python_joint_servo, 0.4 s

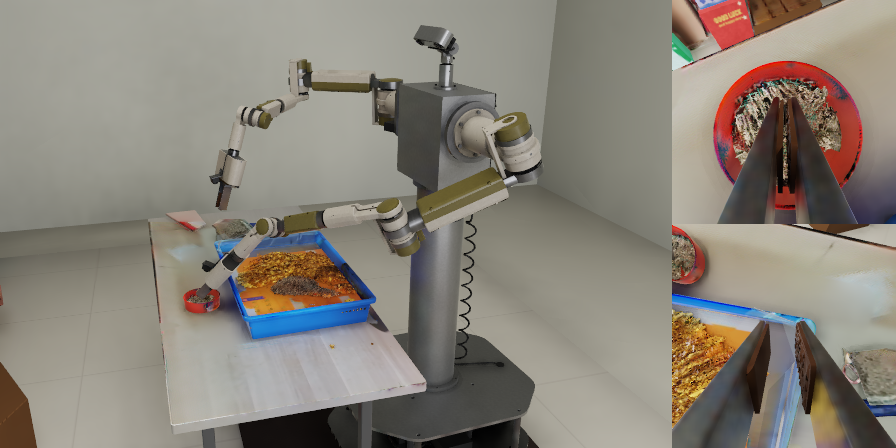R joints -2 48 -92 -103 -77 -137, 604 -334 223, 28 3 -96, 15 -99 1, 18. L joints 27 107 -29 -50 33 -29, 719 -82 43, 56 -36 -75, -55 -84 0, 1. Camera 940 1678 890, -32 -88 -34, -94 34 0
right.servo_j([-0.032, 0.834, -1.612, -1.798, -1.346, -2.386])
right.gripper.move(0.018)
left.servo_j([0.463, 1.868, -0.512, -0.867, 0.576, -0.514])
left.gripper.move(0.001)

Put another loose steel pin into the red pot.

left.servo_j([0.467, 1.874, -0.501, -0.871, 0.572, -0.507])
left.gripper.move(0.000)
